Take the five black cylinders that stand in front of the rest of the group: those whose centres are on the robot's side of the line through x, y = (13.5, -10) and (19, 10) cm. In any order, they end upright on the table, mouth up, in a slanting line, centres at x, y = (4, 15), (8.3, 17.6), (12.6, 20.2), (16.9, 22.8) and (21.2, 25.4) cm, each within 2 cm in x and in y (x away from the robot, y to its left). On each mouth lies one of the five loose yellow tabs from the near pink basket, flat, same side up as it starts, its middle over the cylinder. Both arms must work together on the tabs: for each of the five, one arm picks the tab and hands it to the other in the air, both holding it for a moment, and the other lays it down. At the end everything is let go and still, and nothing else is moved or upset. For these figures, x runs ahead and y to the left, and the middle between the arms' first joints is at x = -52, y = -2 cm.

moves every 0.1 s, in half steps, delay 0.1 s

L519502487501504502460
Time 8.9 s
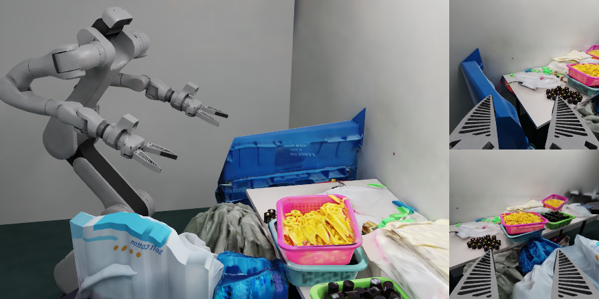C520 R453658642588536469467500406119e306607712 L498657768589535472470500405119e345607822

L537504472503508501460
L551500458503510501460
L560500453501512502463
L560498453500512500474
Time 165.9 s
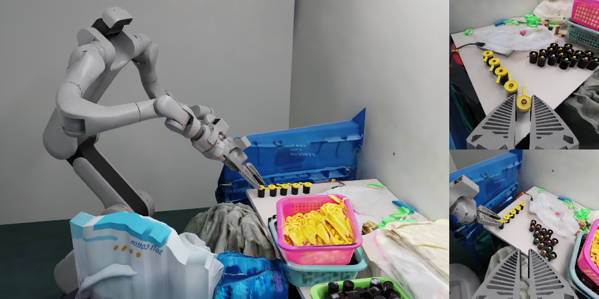C520 R514676673560570540566485427015e385617614 L537716726565569467455501411032e433644821

L500500500500500500505
hold
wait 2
L492484503
L486466507
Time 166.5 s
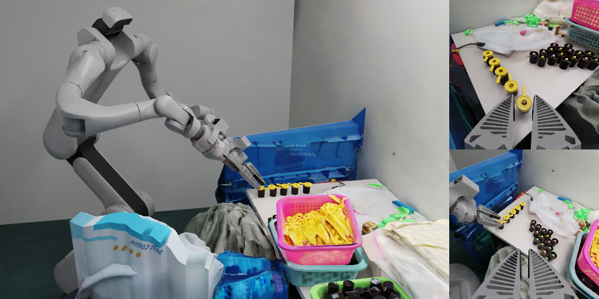C520 R514676673560570540566485427015e385617614 L537715726565568467455500411038e432643822

L469448515
L454440521
L446444521
L444450522
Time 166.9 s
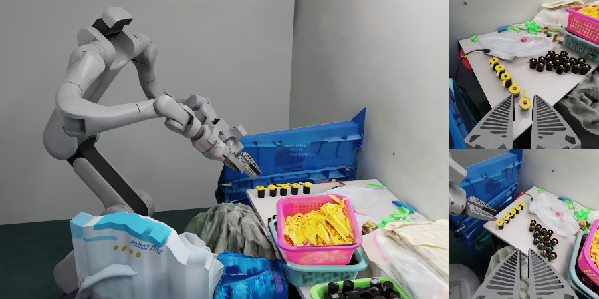C520 R514676673560570540566485427015e385617614 L531702730566568467455500411038e427643825

L455464518
L468478511
L480492505
L490500501
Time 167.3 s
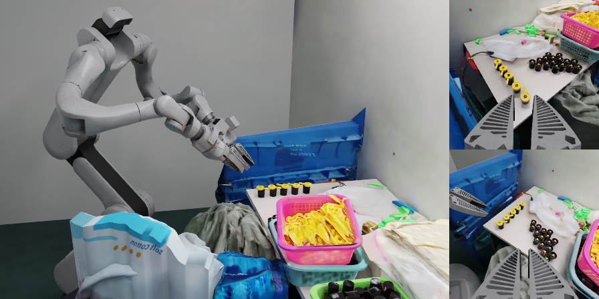C520 R514676673560570540566485427015e385617614 L525696733565568467455501411038e423642828

L494502502
L496502501
L496502501
hold
hold
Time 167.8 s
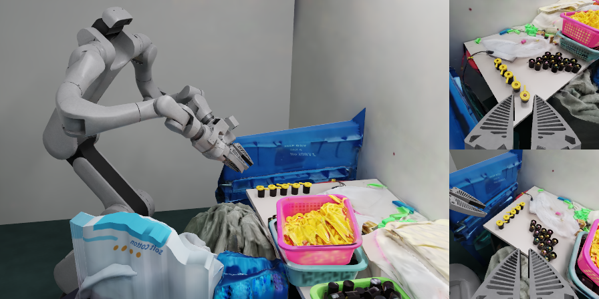C520 R514676673560570540566485427015e385617614 L525696733565569467454501411038e422642828

hold
hold
hold
hold
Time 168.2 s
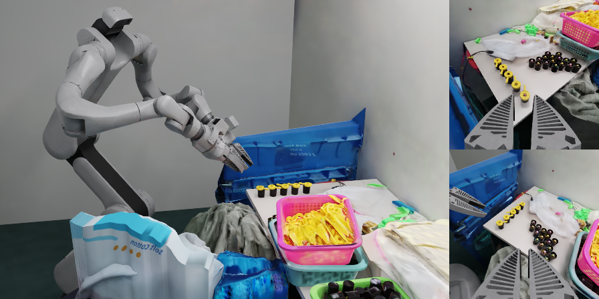C520 R514676673560570540566485427015e385617614 L525696733565569467454501411038e422642828

hold
hold
hold
hold
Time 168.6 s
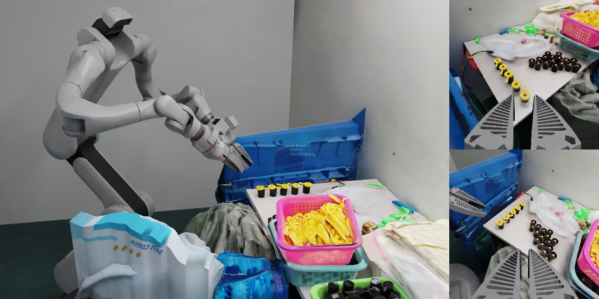C520 R514676673560570540566485427015e385617614 L524696733565569467454501411038e422642828

hold
hold
hold
hold
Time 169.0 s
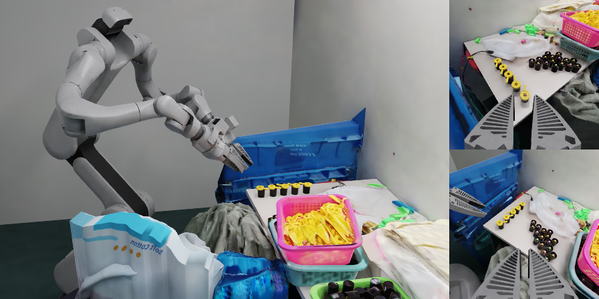C520 R514676673560570540566485427015e385617614 L524696733565569467454501411038e422642828

done
